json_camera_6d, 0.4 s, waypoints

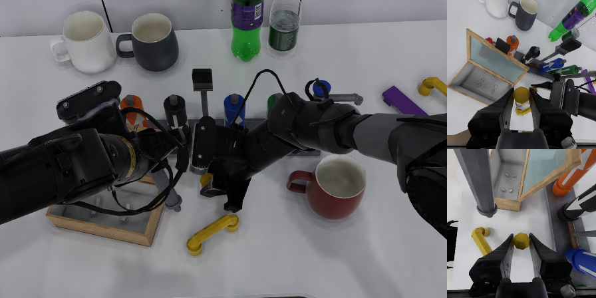R -23 54 740, -55 41 72, 4 -86 52, 27. L -108 9 632, 13 -1 99, 92 -38 -13, 27. Camera 719, -2 -50 -86
{"right": {"position": [-0.023, 0.054, 0.740], "rotation": [-0.831, -0.313, -0.459, 0.037, -0.855, 0.517], "gripper": 0.027}, "left": {"position": [-0.108, 0.009, 0.632], "rotation": [-0.378, -0.925, 0.041, 0.916, -0.380, -0.129], "gripper": 0.027}}

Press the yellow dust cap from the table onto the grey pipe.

{"right": {"position": [-0.023, 0.050, 0.735], "rotation": [-0.830, -0.303, -0.468, 0.036, -0.866, 0.498], "gripper": 0.013}, "left": {"position": [-0.107, 0.010, 0.632], "rotation": [-0.372, -0.927, 0.036, 0.920, -0.374, -0.121], "gripper": 0.013}}
